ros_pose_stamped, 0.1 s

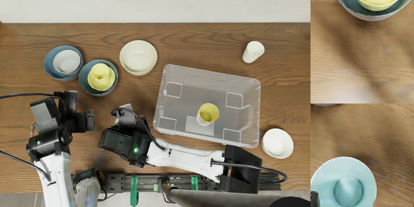R 216 126 144, 66 16 -73, 31 -95 7, 72. L 230 300 188, 56 0 -83, 0 -100 0, 93. Camera 25 40 904, 32 -1 -95, 0 -100 1
right_pose: {position: {x: 0.2162, y: 0.1259, z: 0.1436}, orientation: {x: -0.918, y: -0.159, z: -0.363, w: 0.026}}
right_gripper: {position: 0.0719}
left_pose: {position: {x: 0.2297, y: 0.3002, z: 0.1877}, orientation: {x: 0.956, y: 0.000, z: 0.293, w: 0.000}}
left_gripper: {position: 0.0929}

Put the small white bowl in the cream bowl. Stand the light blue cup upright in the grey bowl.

right_pose: {position: {x: 0.2395, y: 0.0694, z: 0.2103}, orientation: {x: -0.919, y: -0.124, z: -0.370, w: 0.053}}
right_gripper: {position: 0.0356}
left_pose: {position: {x: 0.2299, y: 0.3003, z: 0.1878}, orientation: {x: 0.956, y: 0.000, z: 0.293, w: 0.000}}
left_gripper: {position: 0.0932}
